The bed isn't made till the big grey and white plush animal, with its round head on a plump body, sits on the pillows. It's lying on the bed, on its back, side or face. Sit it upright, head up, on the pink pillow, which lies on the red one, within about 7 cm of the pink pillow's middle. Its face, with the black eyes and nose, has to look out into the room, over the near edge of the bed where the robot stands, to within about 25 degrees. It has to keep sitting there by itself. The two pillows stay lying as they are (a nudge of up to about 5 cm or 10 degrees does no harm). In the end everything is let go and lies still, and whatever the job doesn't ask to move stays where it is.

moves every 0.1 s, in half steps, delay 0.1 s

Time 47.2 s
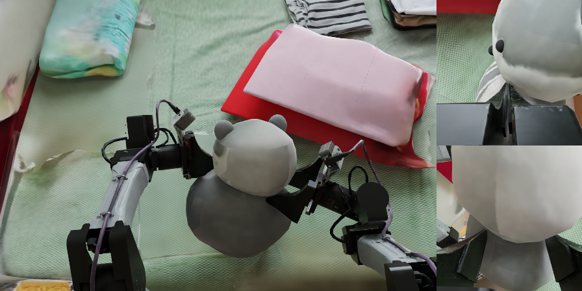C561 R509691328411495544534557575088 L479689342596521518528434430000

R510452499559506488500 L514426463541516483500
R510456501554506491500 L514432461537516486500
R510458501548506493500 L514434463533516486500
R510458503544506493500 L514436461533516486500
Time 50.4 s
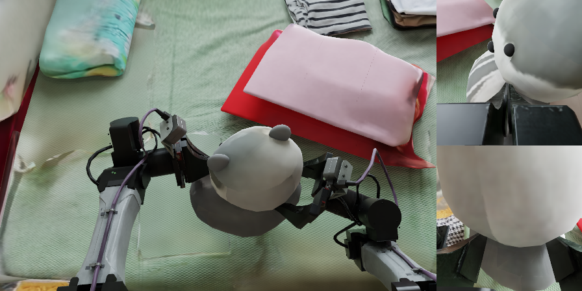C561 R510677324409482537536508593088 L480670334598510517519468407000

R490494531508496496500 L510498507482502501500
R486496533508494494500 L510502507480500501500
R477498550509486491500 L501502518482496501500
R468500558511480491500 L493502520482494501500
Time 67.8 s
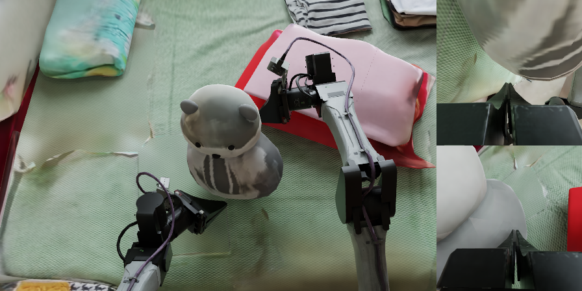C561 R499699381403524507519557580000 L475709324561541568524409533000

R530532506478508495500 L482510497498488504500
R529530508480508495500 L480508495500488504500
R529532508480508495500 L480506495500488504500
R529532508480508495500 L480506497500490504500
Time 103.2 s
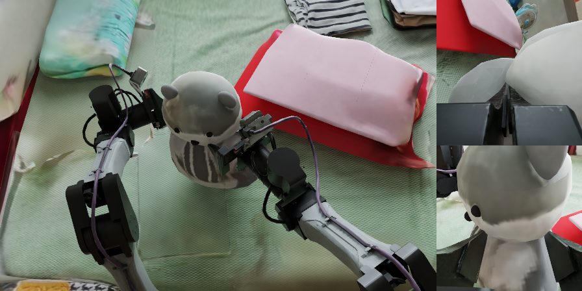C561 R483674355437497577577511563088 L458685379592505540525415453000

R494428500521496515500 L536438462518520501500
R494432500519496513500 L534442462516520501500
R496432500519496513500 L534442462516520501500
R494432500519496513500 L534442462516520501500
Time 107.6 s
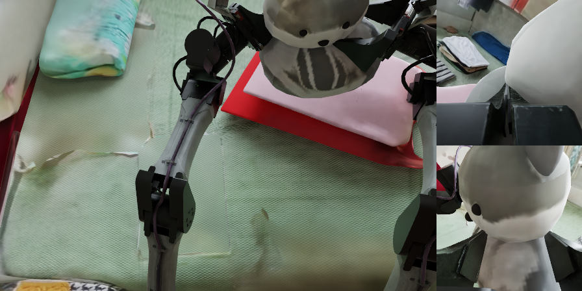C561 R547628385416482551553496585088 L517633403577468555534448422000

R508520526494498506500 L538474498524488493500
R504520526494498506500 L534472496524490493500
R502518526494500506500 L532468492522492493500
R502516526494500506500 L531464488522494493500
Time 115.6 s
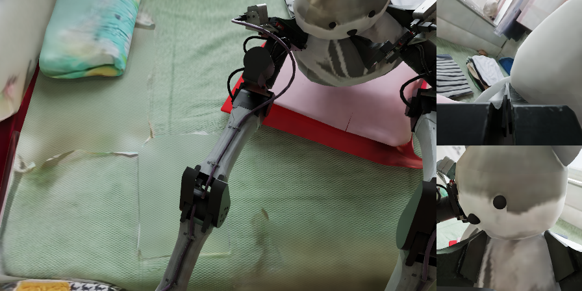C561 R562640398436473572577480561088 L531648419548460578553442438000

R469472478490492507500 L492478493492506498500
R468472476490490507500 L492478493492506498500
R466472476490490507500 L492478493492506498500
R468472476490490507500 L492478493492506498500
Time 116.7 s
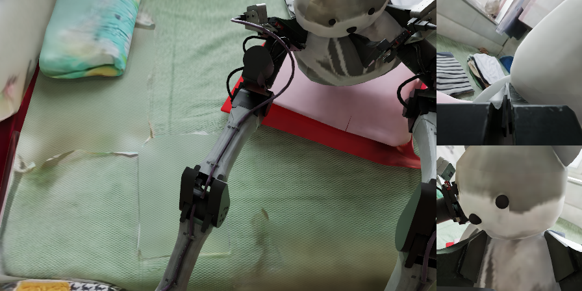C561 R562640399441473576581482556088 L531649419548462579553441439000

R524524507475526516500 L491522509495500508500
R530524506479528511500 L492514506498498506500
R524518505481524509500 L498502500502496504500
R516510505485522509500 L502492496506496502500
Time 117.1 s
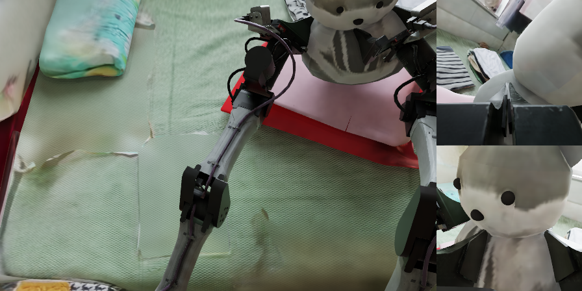C561 R568642402455473585589485543088 L533652419551465579554441439000

R506506504486520507500 L506490496508496502500
R502504504488520507500 L511490491506498502500
R506500500490518505500 L514496493
R510494495492516502500 L516502493
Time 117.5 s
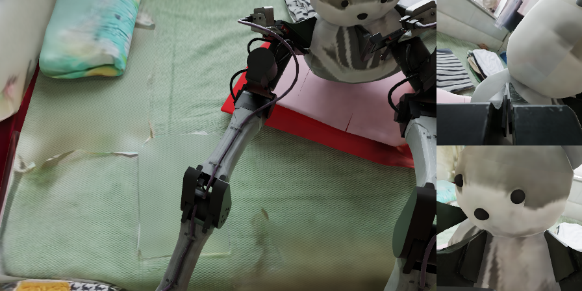C561 R568643404464473589593484533088 L534651418551463578555444438000

R517478487496514500500 L508508500498502498500
R519462481500512496500 L502512504494504496500
R524442470508510494500 L487512509492506497500
R530420462513508491500 L473510516488506495500
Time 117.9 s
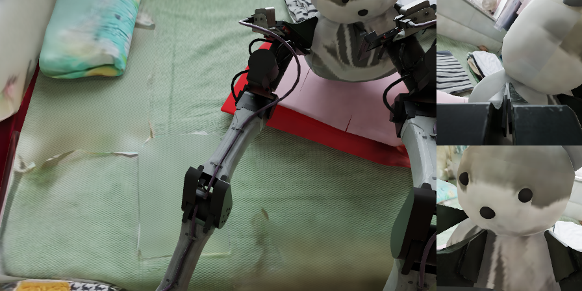C561 R568643405467474591594482529088 L535651418551462577555445437000

R535406450519506491500 L451504525486502495500
R540394437525504488500 L428496535484496495500
R539388425527500488500 L403490546484488497500
R545378415531498488500 L381480553486480497500
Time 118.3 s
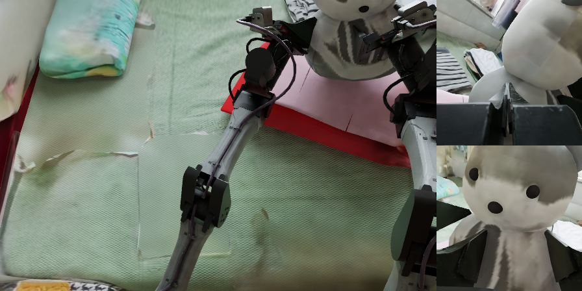C561 R568644403466475591593479530088 L534652418553464577552443437000

R541376423531500490500 L395472545490480495500
R532372432534502492500 L406458534496480492500
R522368441534502494500 L419442523501482490500
R518368443534502494500 L427430517505484488500
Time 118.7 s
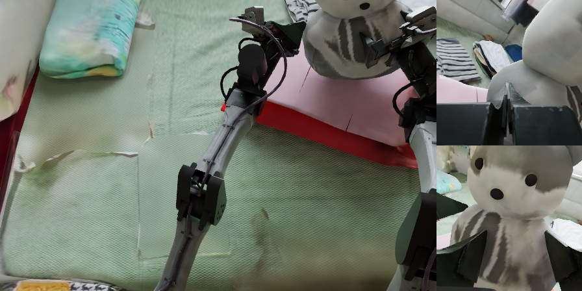C561 R571645401463477590592478532088 L529659422553472580555440443000

R520366443534504494500 L429428514507484488500
R520366443534504494500 L429428514507484488500
R520370443534504494500 L429428514507484490500
R532390434532504494500 L409416514511482491500
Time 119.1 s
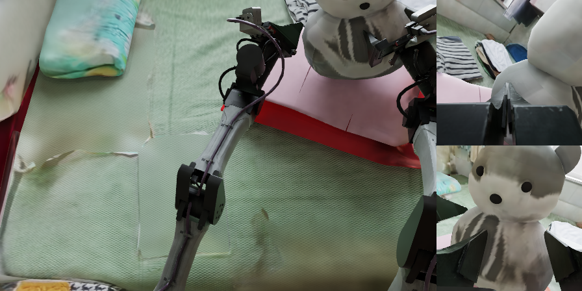C561 R572640398463475589592476531088 L527660424552474581556438445000

R542424433524502493500 L396410508514482493500
R535458450514502495500 L418418501514486495500
R541472449510502497500 L417420493518488495500
R536472442510500499500 L419424483520492495500
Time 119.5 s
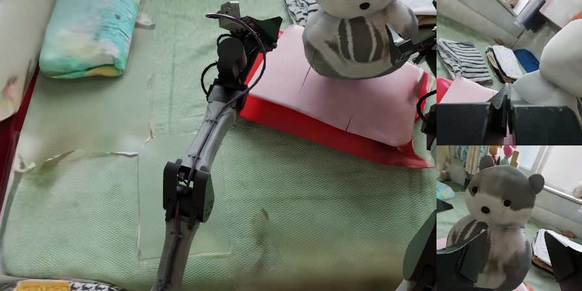C561 R579631390465468588592471527088 L513657427546475585560437450000

R531466444510498499500 L433432478520494497500
R530454440512498499500 L434420472524496495500
R521450445514498501500 L442412466528500494500
R515458447512498501500 L451414461526502496500
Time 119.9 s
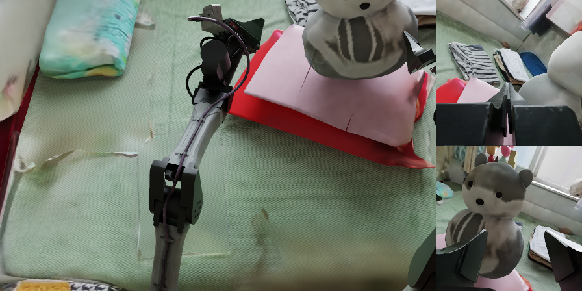C561 R586631383465467588592472526088 L503657426543477587562437453000

R513462453510498501500 L458414463526502496500
R508468465508498500500 L472420468526502496500
R506470470508498502500 L478426471524502497500
R504472472508498502500 L480434473522502497500
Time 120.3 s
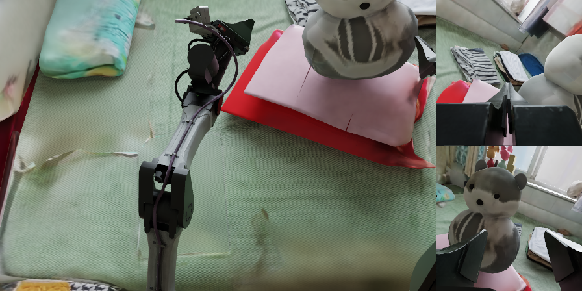C561 R589628378465465587593472526088 L497654423543474586562439451000

R506472472508500502500 L478440473520500497500
R508470469508500502500 L476438473522500497500
R506468470508500502500 L474432474522500497500
R504468470508500502500 L476430473522500497500
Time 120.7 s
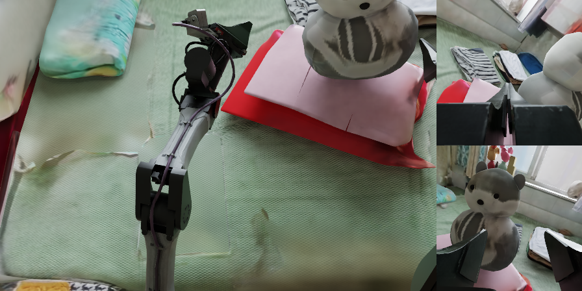C561 R591628376465464587593474527088 L496655422544474586562440450000

R502470474508500502500 L478432475522500497500
R501474480506500500500 L483434477522500497500
R499476484506502500500 L487438481520500497500
R499478488506502500500 L489440483518500497500
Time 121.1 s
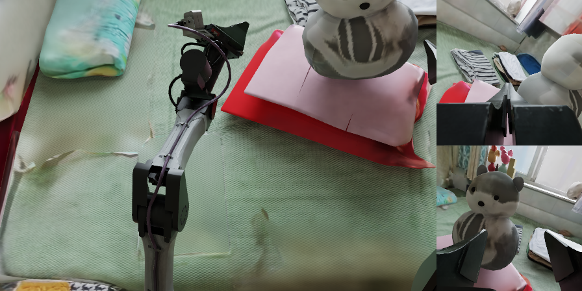C561 R592627374465463586593474527088 L494653420544472585562441448000

R499478488506502500500 L489442485518500497500
R499478488506502500500 L489442485518498497500
R501480490506502500500 L489442485518498497500
R502486492 L489448487516498497500
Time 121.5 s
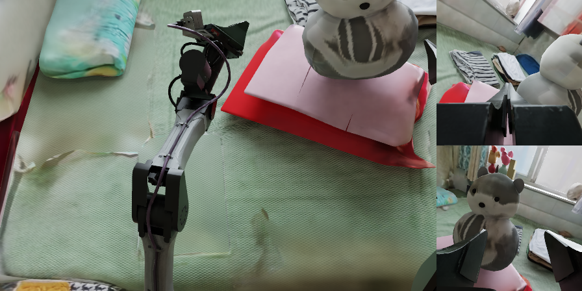C561 R591625373464462585593474527088 L494652420545470584561442447000

R504494498 L491460491512498497500
R504500502 L496482496
R504502504
R504504504 L500512504
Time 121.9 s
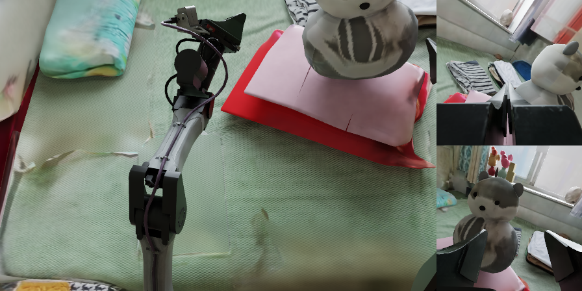C561 R591624372464461585592473527088 L493644418544463582560445443000

R504502504 L502512504
R504504504 L502514504
R504502502 L502512504
R504502502 L502512504
R504504502 L502512504
R502504502 L502512504
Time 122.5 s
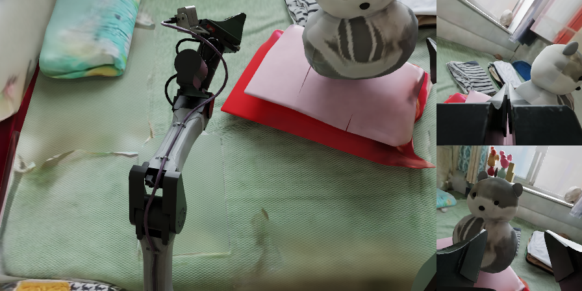C561 R591624372465461585593473526088 L493644418544463582560445443000

R502504502 L502512504
L502512504
L502512504
L502512504
L502510504
L502510504
L502510504
L502510502
L502508502
L502508502
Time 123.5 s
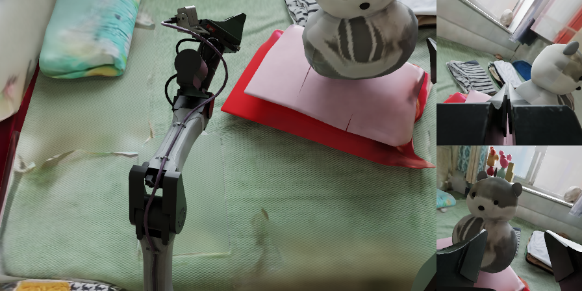C561 R591624372465461585593473526088 L493644418544463582561445443000

L502508502
L502506502
L502506502
L502506502498500500540
L502506502498500500540
L500504502498500500540
L500504502500500500540
L500502502500500500540
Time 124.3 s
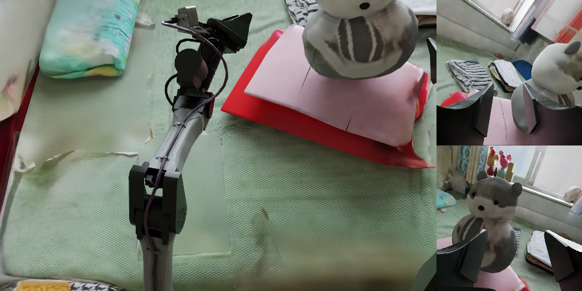C561 R591624372465461585593473526088 L493645418544464582561444443054

L500502500500500500524
L500502500500500500506
hold
hold
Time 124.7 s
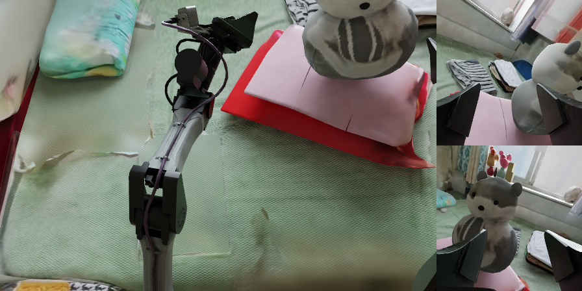C561 R591624372465461585593473526088 L493645418544464582561444443086

hold
hold
hold
hold
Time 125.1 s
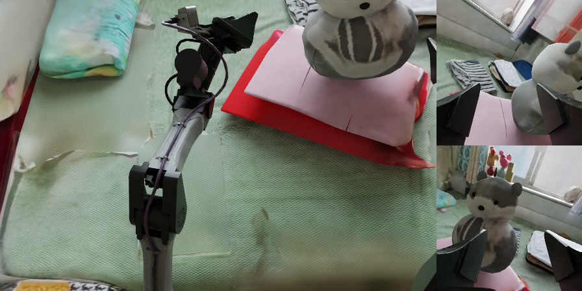C561 R591624372465461585593473526088 L493645418544464582561444444086

hold
hold
hold
hold
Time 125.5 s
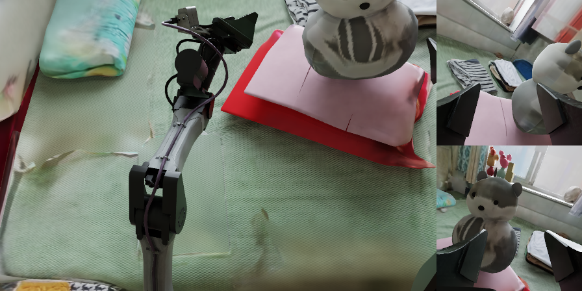C561 R591624372465461585593473526088 L493645418544464583561444444086

hold
hold
hold
hold
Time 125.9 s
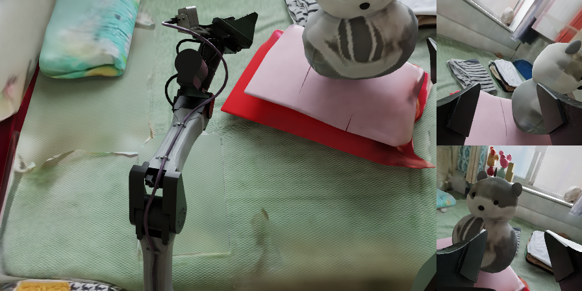C561 R591624372465461585593473526088 L493645418544464583561444444086

done
